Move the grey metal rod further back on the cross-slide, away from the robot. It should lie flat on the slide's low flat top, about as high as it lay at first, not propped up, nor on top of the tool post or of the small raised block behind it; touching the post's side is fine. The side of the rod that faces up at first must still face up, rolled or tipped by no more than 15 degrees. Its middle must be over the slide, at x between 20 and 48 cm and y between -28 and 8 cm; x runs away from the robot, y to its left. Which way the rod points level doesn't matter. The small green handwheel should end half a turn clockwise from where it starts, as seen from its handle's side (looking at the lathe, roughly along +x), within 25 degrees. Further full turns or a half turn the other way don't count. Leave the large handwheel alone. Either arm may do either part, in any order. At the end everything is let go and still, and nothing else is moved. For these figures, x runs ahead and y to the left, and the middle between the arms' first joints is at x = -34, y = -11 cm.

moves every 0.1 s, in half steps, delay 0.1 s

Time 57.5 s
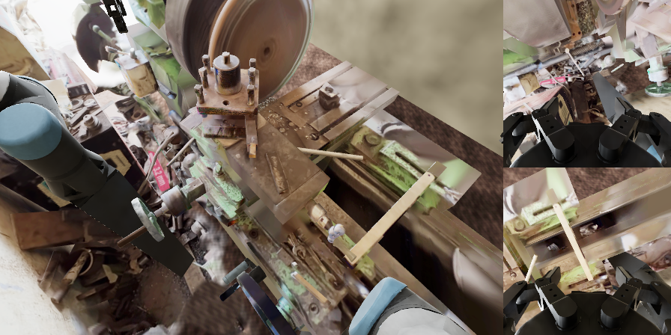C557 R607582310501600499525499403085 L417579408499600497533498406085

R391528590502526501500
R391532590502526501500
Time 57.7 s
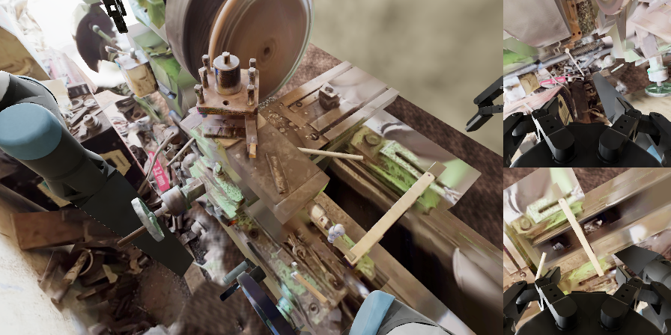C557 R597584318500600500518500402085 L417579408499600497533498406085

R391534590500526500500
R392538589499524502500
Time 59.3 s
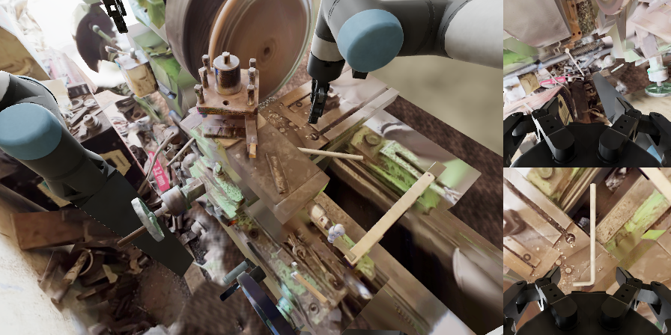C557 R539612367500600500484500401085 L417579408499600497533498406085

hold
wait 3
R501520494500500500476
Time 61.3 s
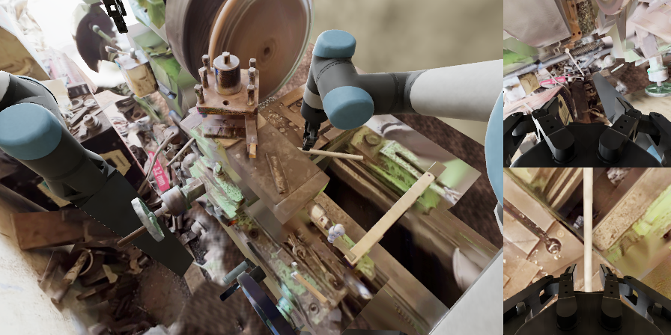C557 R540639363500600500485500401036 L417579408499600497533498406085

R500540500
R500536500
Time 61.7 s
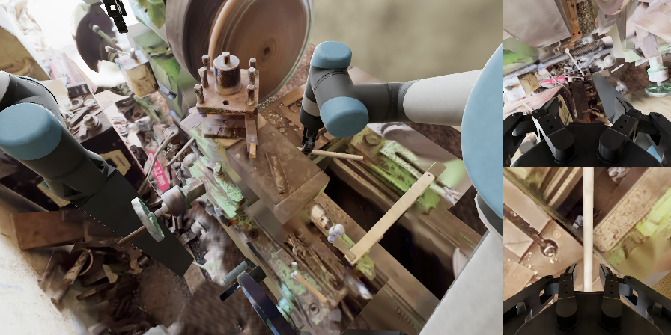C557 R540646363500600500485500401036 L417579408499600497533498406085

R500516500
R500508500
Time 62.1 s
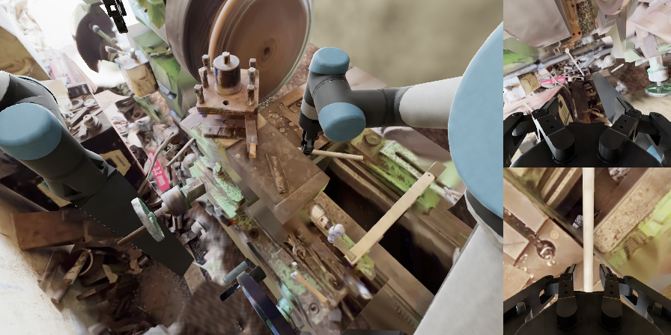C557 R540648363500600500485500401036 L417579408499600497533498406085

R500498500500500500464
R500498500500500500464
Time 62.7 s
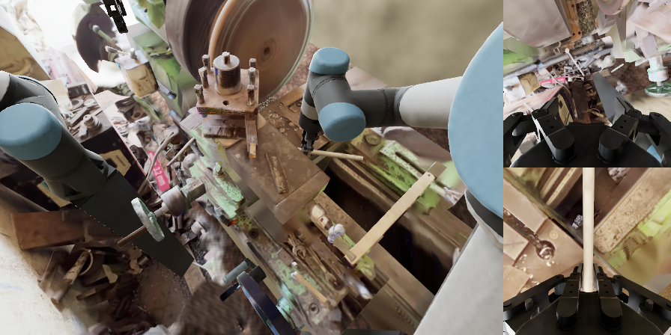C557 R540648363500600500485500401015 L417579408499600497533498406085

R516452550502506501485
R526452576502512501490
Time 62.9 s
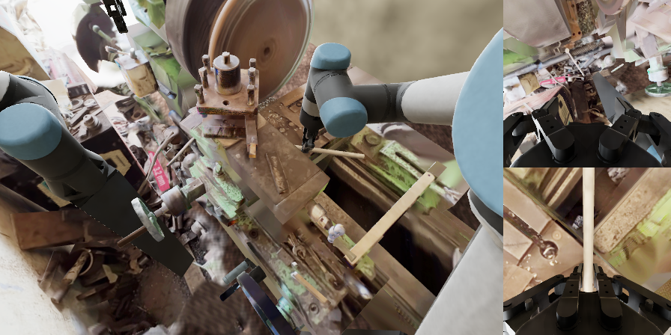C557 R541644365500600499483499401015 L417579408499600497533498406085

R535462605502516501490
R538474611500518500490
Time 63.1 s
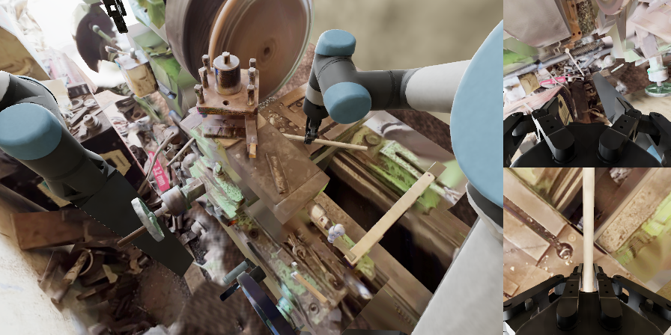C557 R544641374500600500479500402015 L417579408499600497533498406085

R539490615502518501490
R539500615502518501490
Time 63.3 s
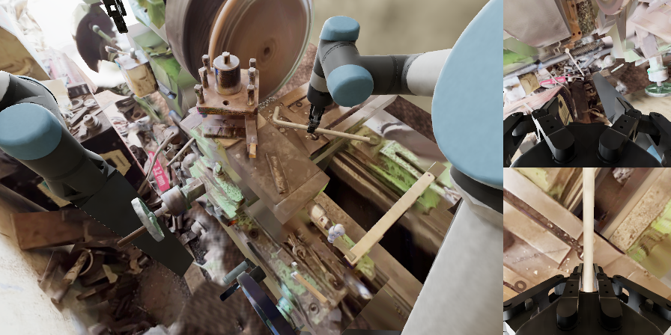C557 R548640384500600499473499404015 L417579408499600497533498406085

R534512602502516501490
R531518590500512500490
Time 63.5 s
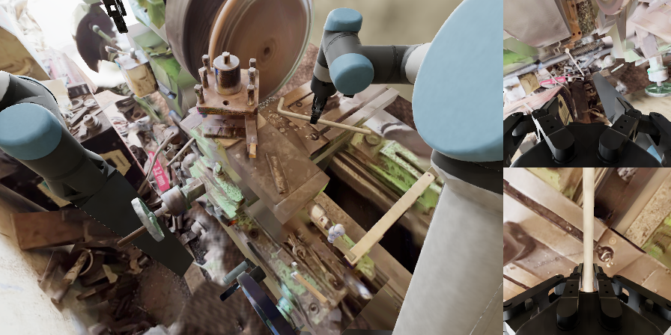C557 R551641394500600500468500405015 L417579408499600497533498406085

R522524561500508500490
R516526545501506498490
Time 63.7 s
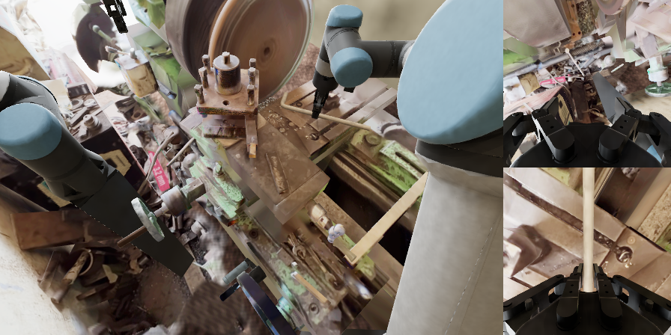C557 R553643400500600499466499406015 L417579408499600497533498406085

R507522523
R504516515
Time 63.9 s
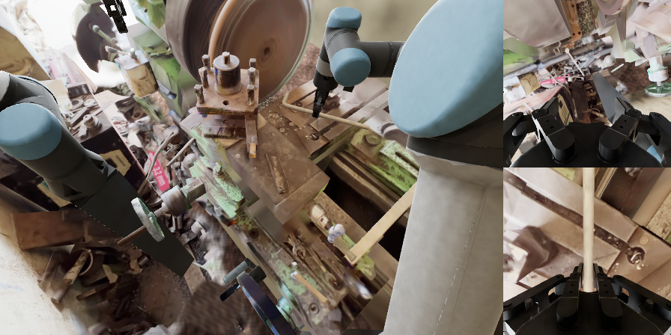C557 R554646402500600499464500407015 L417579408499600497533498406085

R501506507
R501498507
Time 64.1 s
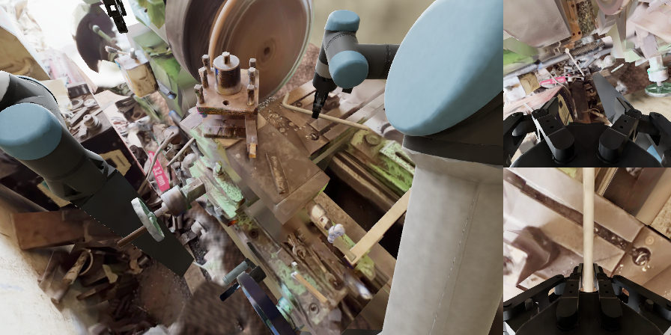C557 R554648402500600499464500407015 L417579408499600497533498406085

R501494507
R502494505
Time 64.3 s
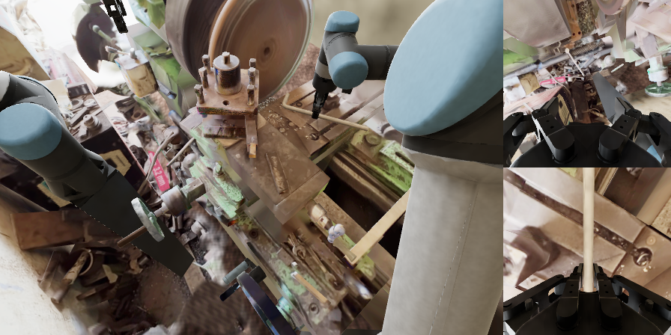C557 R554647403500600500464500407015 L417579408499600497533498406085

R500496504
R500494504
R500494504
R501496503
hold
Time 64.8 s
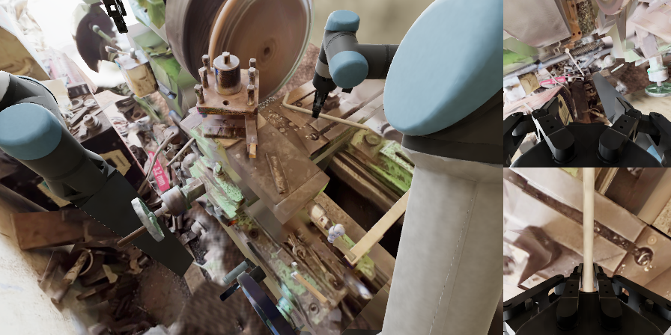C557 R554647403500600500464500407015 L417579408499600497533498406085

hold
R500498500500500500515
R500498500500500500515
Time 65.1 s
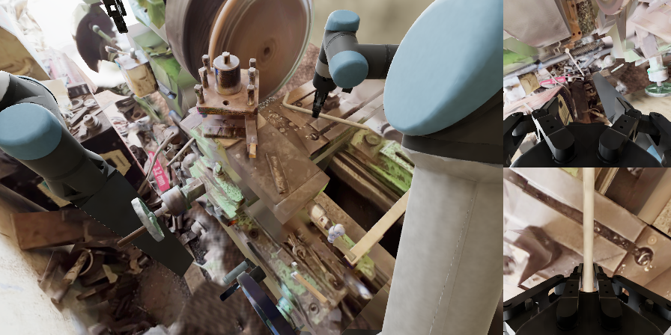C557 R554647403500600500464500407015 L417579408499600497533498406085

R500498500500500500515
R500498500500500500508
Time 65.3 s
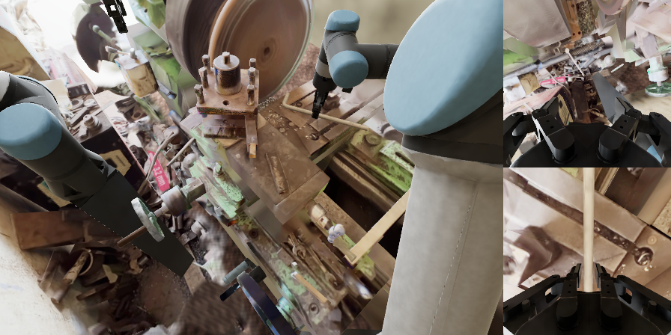C557 R554647403500600500464500407030 L417579408499600497533498406085

R500482500
R500464500
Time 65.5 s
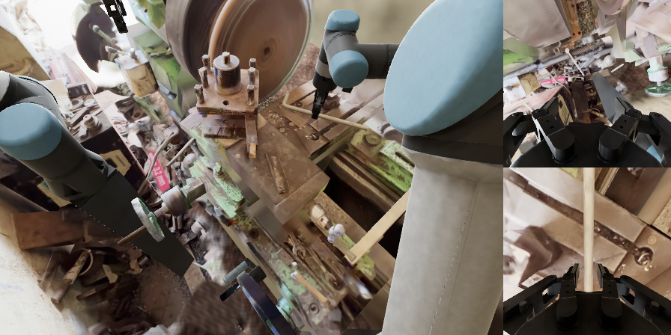C557 R554647403500600500464500407030 L417579408499600497533498406085

R500432500500500500510
R500412500500500500510
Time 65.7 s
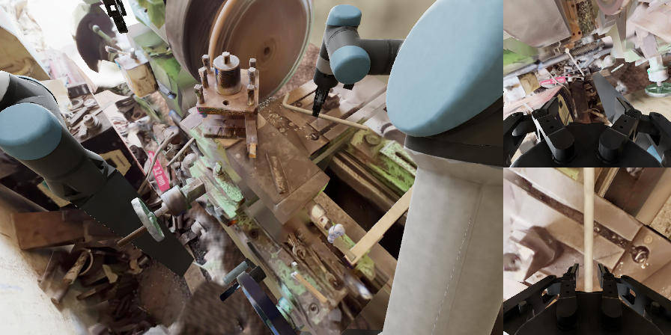C557 R554642403500600500464500407032 L417579408499600497533498406085

R500386500500500500540
R500372500500500500540
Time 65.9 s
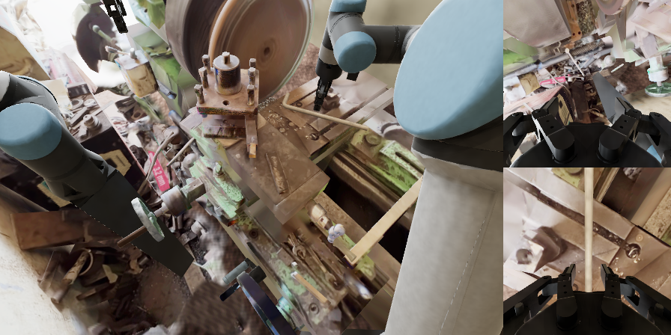C557 R554632403500600500464500407042 L417579408499600497533498406085

R500380500500500500540
R501396498500500500531
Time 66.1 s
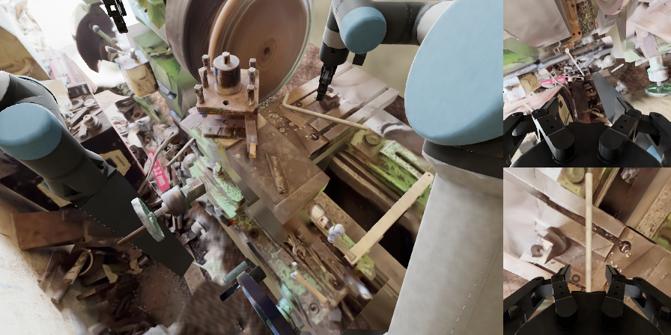C557 R554620403500600500464500407067 L417579408499600497533498406085

R499428497500500500518
R499446497500500500506
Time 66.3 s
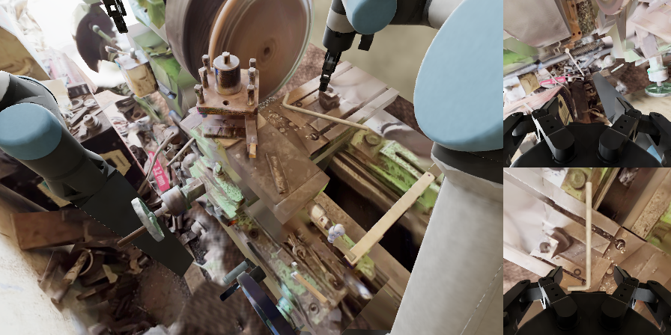C557 R554612403500600500464500407085 L417579408499600497533498406085

R500476500
R500490500
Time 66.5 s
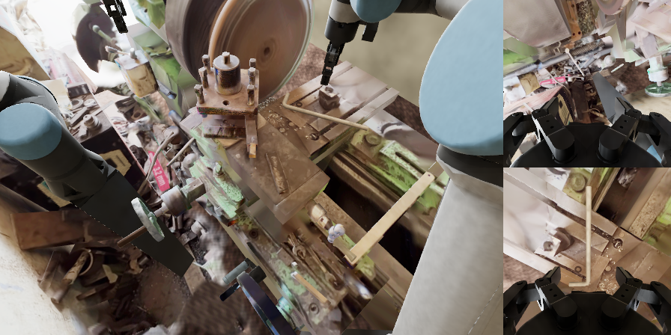C557 R554609403500600500464500407085 L417579408499600497533498406085

hold
hold
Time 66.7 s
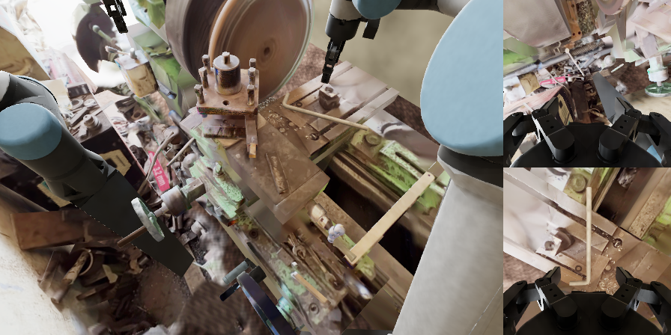C557 R554609403500600500464500407085 L417579408499600497533498406085

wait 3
L513500486502500501500
L524498473504502500500
L546496444509504500500
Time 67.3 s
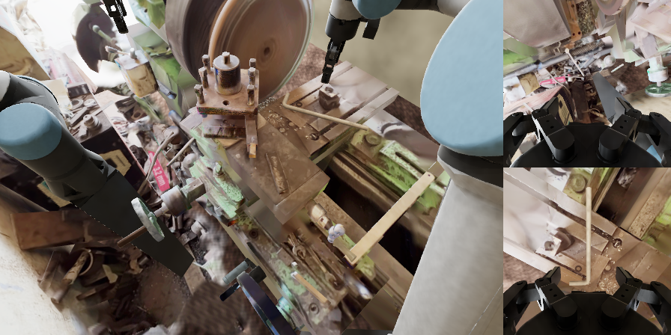C557 R554609403500600500464500407085 L419579406499600498533499406085

L556496427513506500500
L570498398519506498500
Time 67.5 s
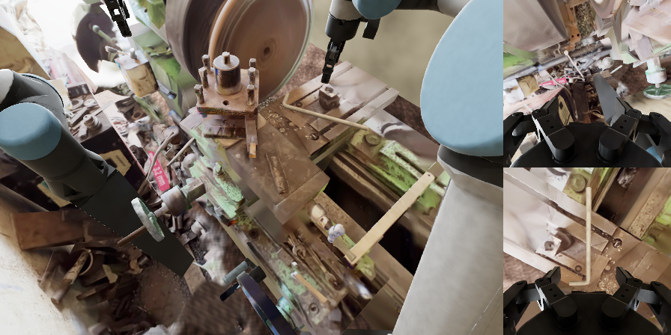C557 R554609403500600500464500407085 L423578400499600502532502405085

L571502386522508495500
L568506375526508492500
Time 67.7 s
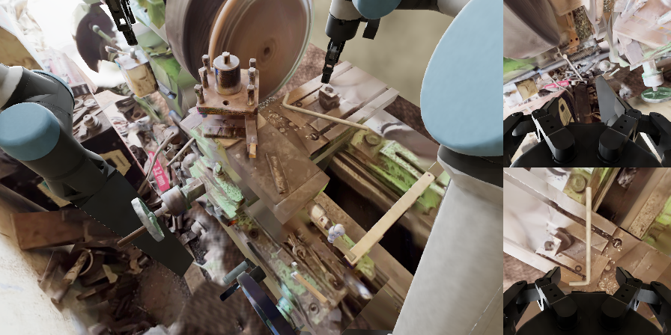C557 R554609403500600500464500407085 L430578390501600509530508405085

L560508376526510492500
L547512376527510490500
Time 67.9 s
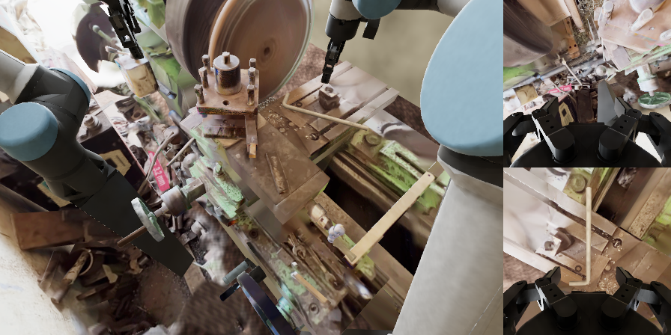C557 R554609403500600500464500407085 L436579379503599517527515405085

L539514379527510490500
L528518379527510489500
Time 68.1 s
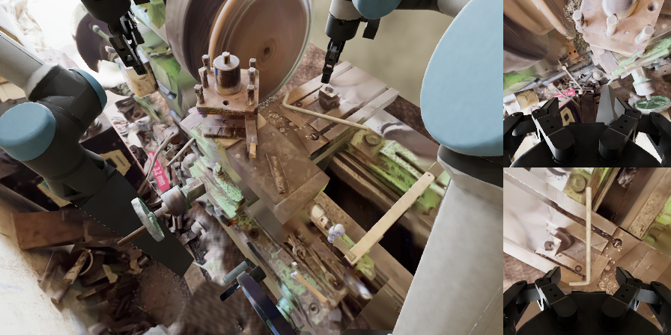C557 R554609403500600500464500407085 L439580368507597525524522406085

L524520379527512489500
L516528373526514486500
